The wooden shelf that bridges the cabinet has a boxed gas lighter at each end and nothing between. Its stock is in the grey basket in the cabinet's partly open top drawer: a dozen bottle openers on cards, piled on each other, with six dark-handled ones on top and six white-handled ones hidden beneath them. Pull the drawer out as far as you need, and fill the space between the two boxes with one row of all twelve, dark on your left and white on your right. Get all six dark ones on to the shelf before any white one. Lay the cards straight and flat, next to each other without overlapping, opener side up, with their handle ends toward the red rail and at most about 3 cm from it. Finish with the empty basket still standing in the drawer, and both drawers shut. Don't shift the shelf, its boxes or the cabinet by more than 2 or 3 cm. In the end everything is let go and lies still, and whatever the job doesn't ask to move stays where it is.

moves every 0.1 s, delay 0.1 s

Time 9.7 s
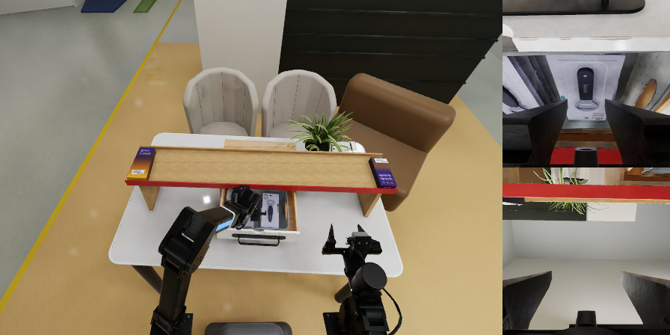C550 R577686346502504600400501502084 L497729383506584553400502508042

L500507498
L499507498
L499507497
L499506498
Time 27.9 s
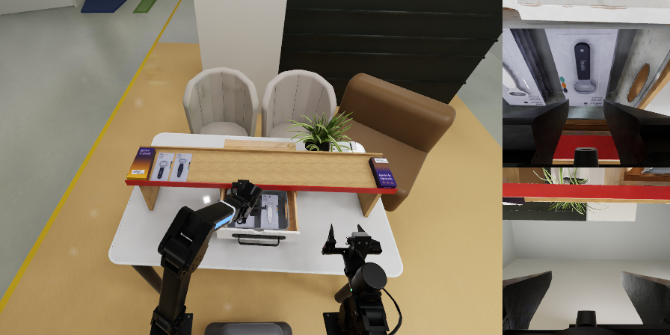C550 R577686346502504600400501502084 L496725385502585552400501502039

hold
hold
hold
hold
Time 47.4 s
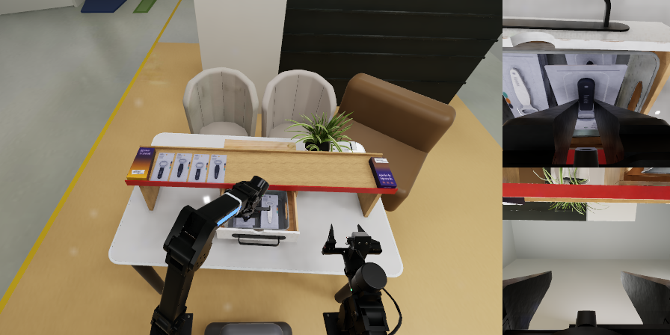C550 R577686346502504600400501502084 L498720375499595532400498502017

L496466492513501499490
L498474501512500499490
L495476513513500499490
L493472521515500499490
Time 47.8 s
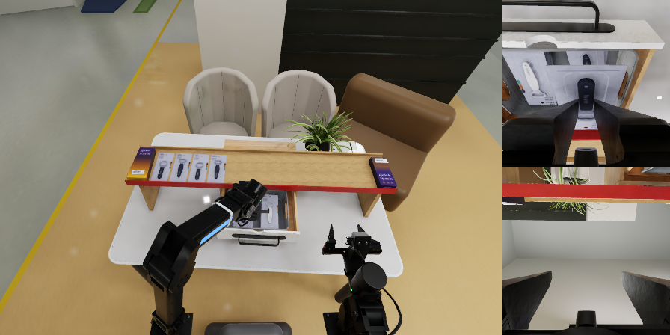C550 R577686346502504600400501502084 L496710371501590543400499503017

L491477544512500499490
L490486559507500500490
L490493569503501500490
L492495570
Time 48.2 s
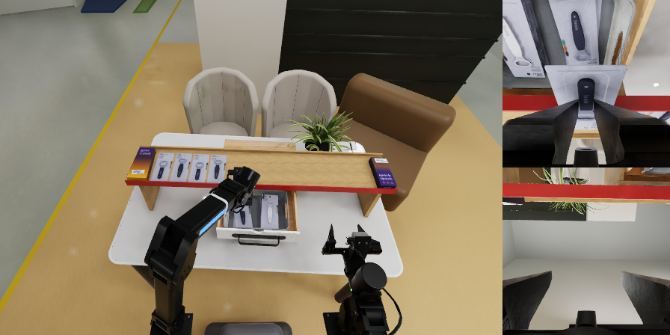C550 R577686346502504600400501502084 L491705387500586551400499501017

L492495569
L491496567500502500490
L494504553
L495512539
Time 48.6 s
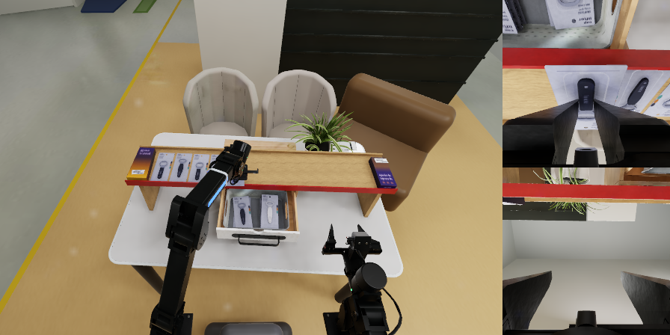C550 R577686346502504600400501502084 L487706414500586551400500501017

L500518521
L502518510
L504507506503502499490
L505499506503502499490
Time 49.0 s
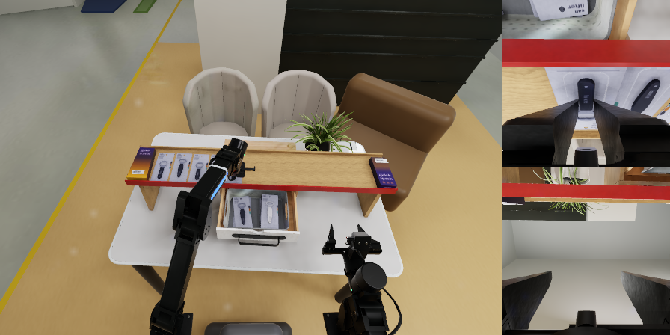C550 R577686346502504600400501502084 L485714420500588548400499502017

L504495506503502499490
L503494505503501500490
L503494505503501500490
L503494506503501500490
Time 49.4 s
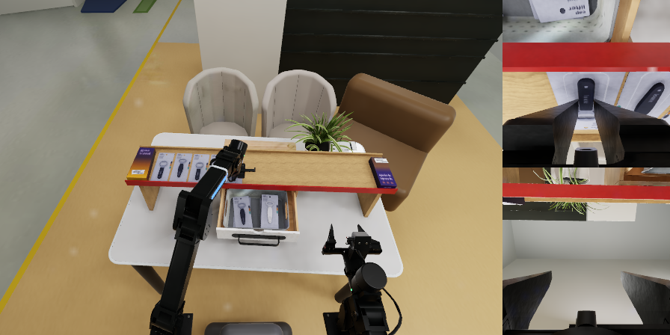C550 R577686346502504600400501502084 L486715420501588548400499503017

L503495505
L502497502
hold
hold
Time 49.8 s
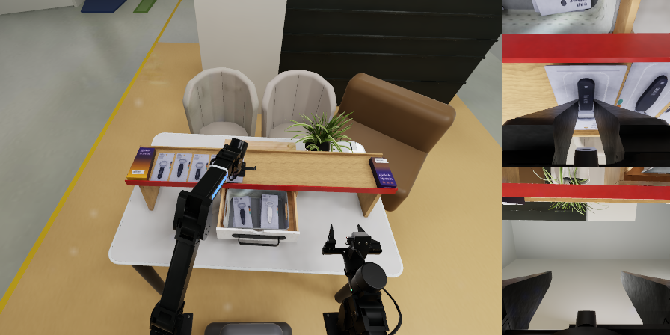C550 R577686346502504600400501502084 L486713421501586550400500503017

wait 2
L500504499
L501508498
L501506498500500499516
L501500499501500499516
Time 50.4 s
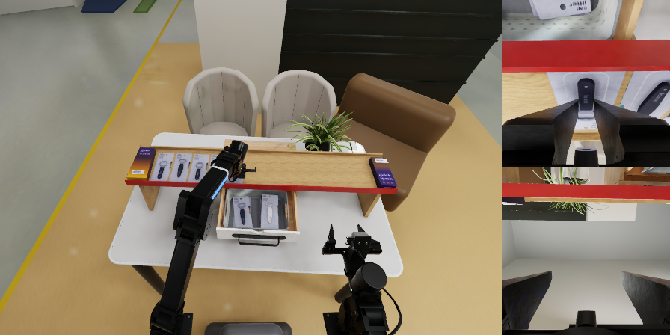C550 R577686346502504600400501502084 L486715421501587550400499503018

L501499499501500499512
hold
hold
hold
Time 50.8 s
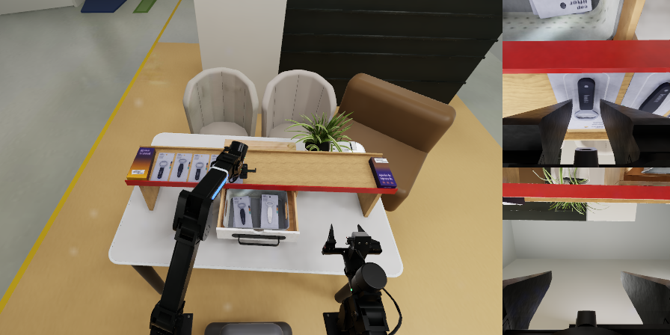C550 R577686346502504600400501502084 L486716421501586551400499503031

hold
L500491496
L500482493
L502476481499498502500
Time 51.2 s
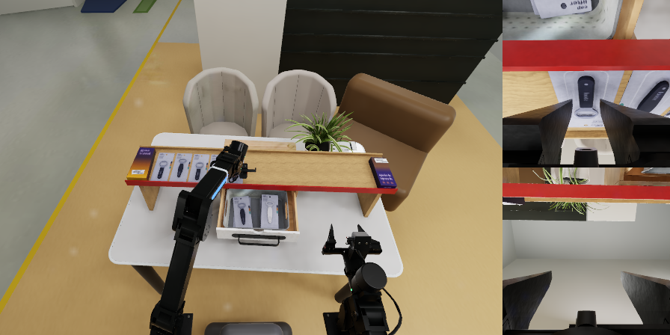C550 R577686346502504600400501502084 L486714420501586551400500503031

L505474472500497503500
L508485456500495507507
L509496446501492510507
L509509445501491510508
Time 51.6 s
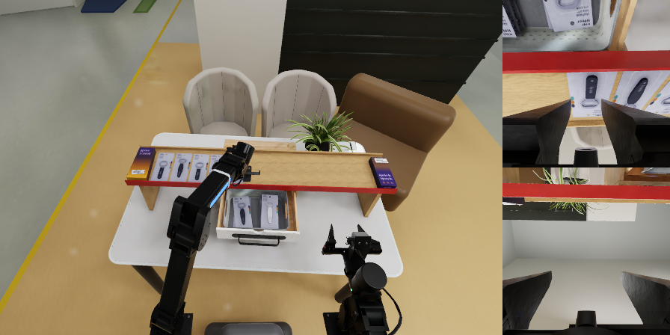C550 R577686346502504600400501502084 L489705407495586551400494500035

L509514451502491509505
L504527466503492506500
L503537478503494504500
L501543491502496502500
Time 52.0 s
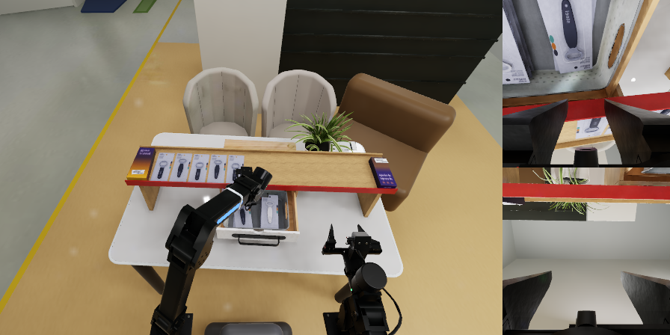C550 R577686346502504600400501502084 L493714389482584551402483493041

L502543497
L501535499
L501526500
L500511502
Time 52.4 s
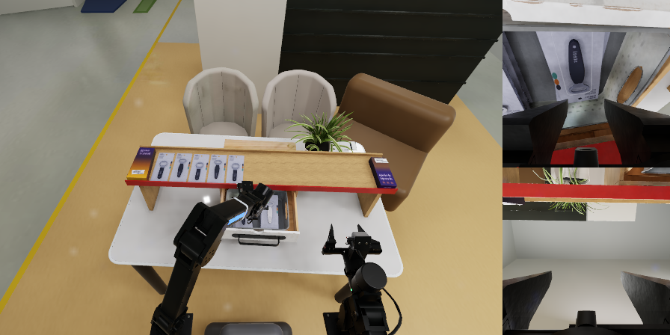C550 R577686346502504600400501502084 L494729386480584551402482491041

L498504502
L497500501
L497500500
L497501500
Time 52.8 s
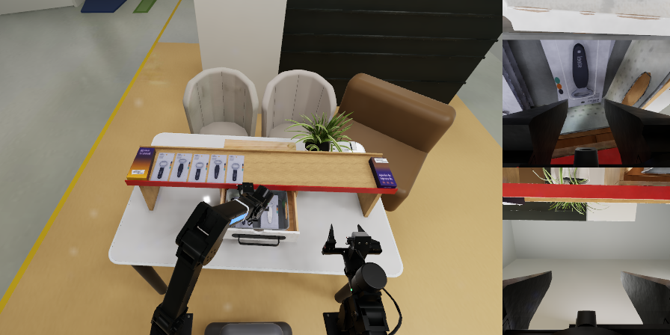C550 R577686346502504600400501502084 L495731387481583551402483491041

L497501500
L498501500
hold
hold
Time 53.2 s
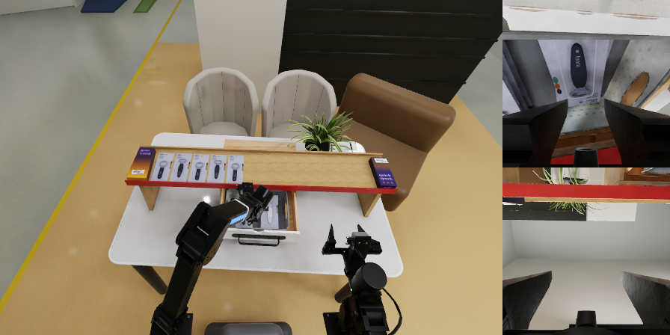C550 R577686346502504600400501502084 L494731387480583552402482490041

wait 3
L500505497499500496500
L500511493498500491500
L501515491498500487500
L504515493499500484500
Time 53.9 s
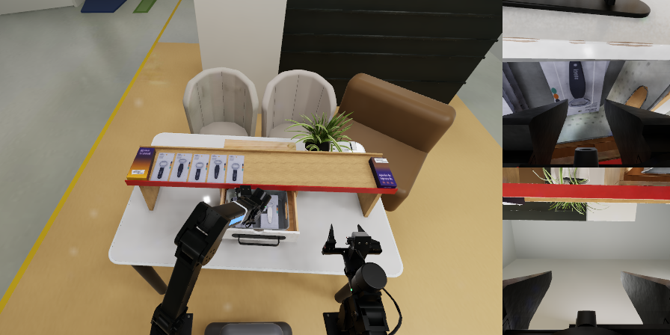C550 R577686346502504600400501502084 L493734384483585550401487490041

L505515497500500488500
L505515500500500493500
L505508501500500496460
L503504500500501498460
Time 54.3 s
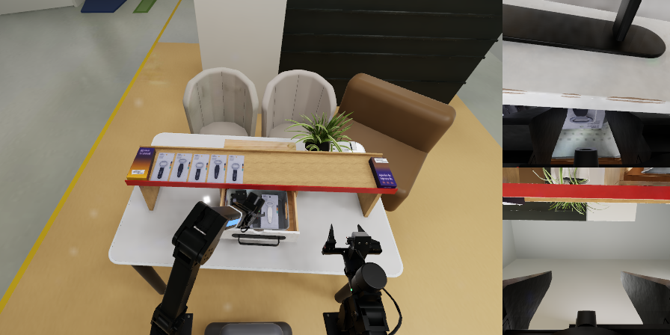C550 R577686346502504600400501502084 L494740383493587550401498488034

L501503498499501499473
L500503498499501499484
L500503498499501499484
L500503498498501500484
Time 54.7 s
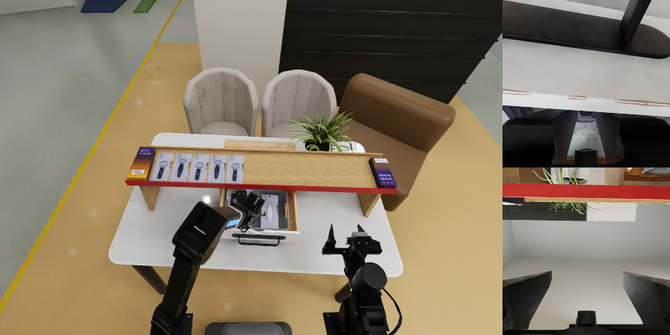C550 R577686346502504600400501502084 L494740383494586550401500488017

L500492498494501499490
L500482498489501499490
L500467497485501499490
L500455497483501499490
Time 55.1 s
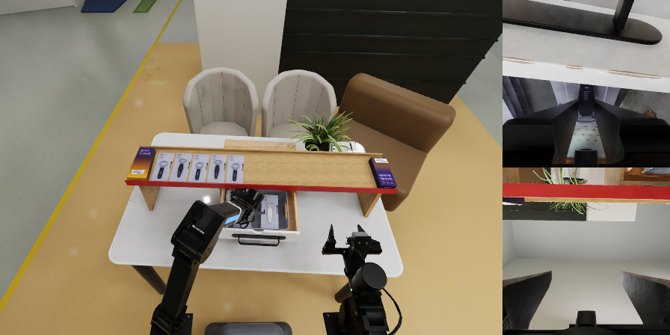C550 R577686346502504600400501502084 L494737383495591542401500489017

L500451484490507500490
L498454469497512501490
L503453471508512501490
L507449482518509500490
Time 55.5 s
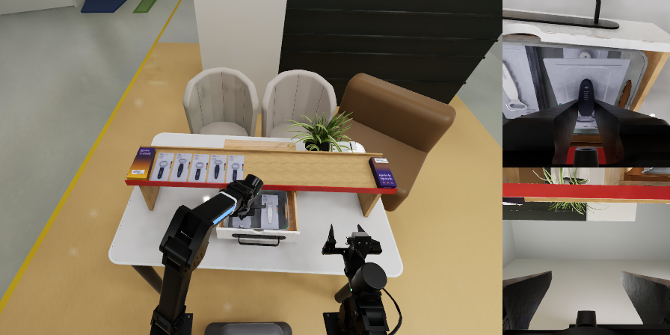C550 R577686346502504600400501502084 L494719376499595532400500498017

L509455503521504500490
L509463520520501500490
L510478542513499500490
L513485557509500500490
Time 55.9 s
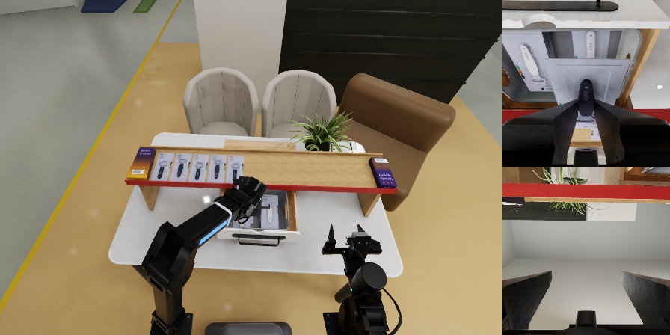C550 R577686346502504600400501502084 L498706377501586550400499504017

L512492568505500500490
L512495569503500500490
L512496568
L512497565
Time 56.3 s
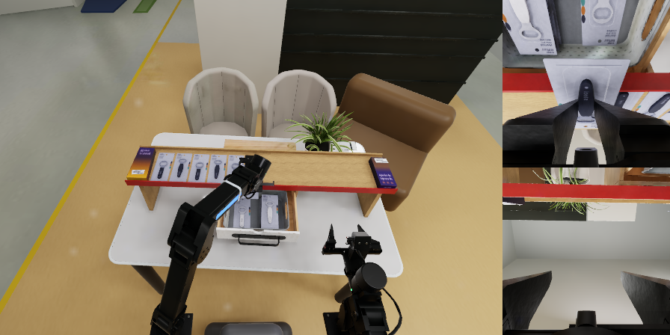C550 R577686346502504600400501502084 L502705403501584555400499503017

L510504551499501500490
L507512537497501501490
L504519519496501501490
L500523505495501501490
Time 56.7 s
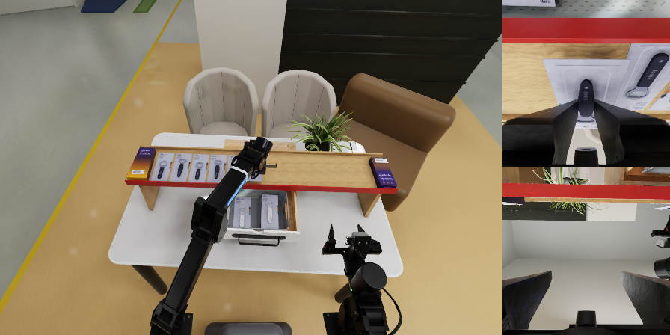C550 R577686346502504600400501502084 L506709422501585553400500503017

L501510502
L501499503
L501494503
L501494503
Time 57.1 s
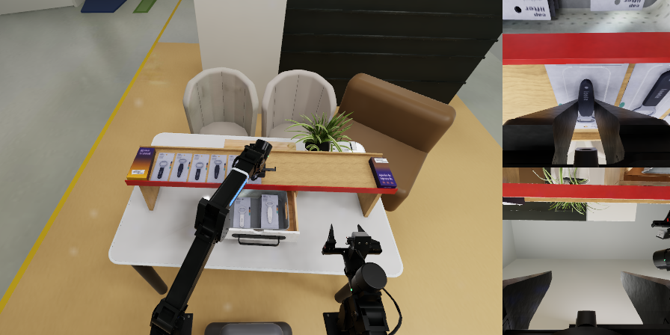C550 R577686346502504600400501502084 L506715422501587549400499504017

L501493503
L501493503
L501495502
L500496502
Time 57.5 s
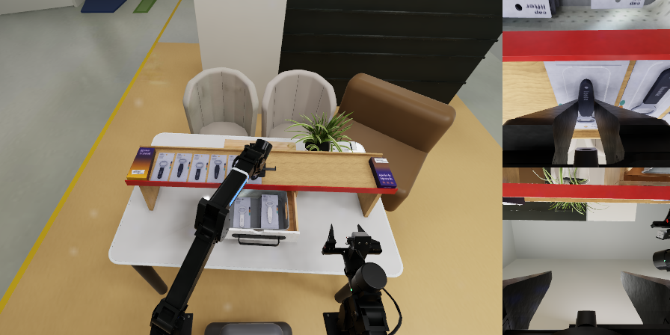C550 R577686346502504600400501502084 L506715422501587550400499504017

L500497502
L500498501
hold
hold
